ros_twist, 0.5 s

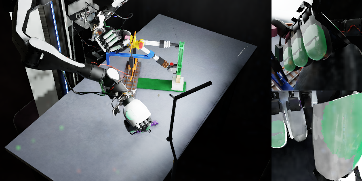R 550 -180 35, 16 47 -87, -93 37 3, 29, tips 33 99 73, 35 46 78, 22 75 8, 38 73 -4, 53 71 -16. L 342 46 258, 90 41 -13, 41 -91 1, 23, tips 27 -97 78, 26 -47 80, 19 -74 16, 36 -73 4, 52 -73 -7. Camera 999 -866 1044, -40 59 -70, 83 56 0

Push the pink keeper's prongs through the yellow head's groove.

right_twist: {linear: {x: 0.000, y: 0.000, z: 0.000}, angular: {x: 0.00, y: 0.00, z: 0.00}}
right_gripper: {position: 0.034}
right_thumb: {thumb_x: 0.000, thumb_y: 0.000, thumb_z: 0.000}
right_index: {index_x: 0.000, index_y: 0.000, index_z: 0.000}
right_middle: {middle_x: 0.000, middle_y: 0.000, middle_z: 0.000}
right_ring: {ring_x: 0.000, ring_y: 0.000, ring_z: 0.000}
right_little: {little_x: 0.000, little_y: 0.000, little_z: 0.000}
left_twist: {linear: {x: 0.001, y: 0.000, z: -0.001}, angular: {x: 0.01, y: 0.01, z: 0.01}}
left_gripper: {position: 0.039}
left_thumb: {thumb_x: -0.001, thumb_y: -0.009, thumb_z: 0.002}
left_index: {index_x: 0.000, index_y: 0.006, index_z: 0.002}
left_middle: {middle_x: 0.000, middle_y: 0.000, middle_z: 0.000}
left_ring: {ring_x: 0.000, ring_y: 0.000, ring_z: 0.000}
left_little: {little_x: 0.000, little_y: 0.000, little_z: 0.000}
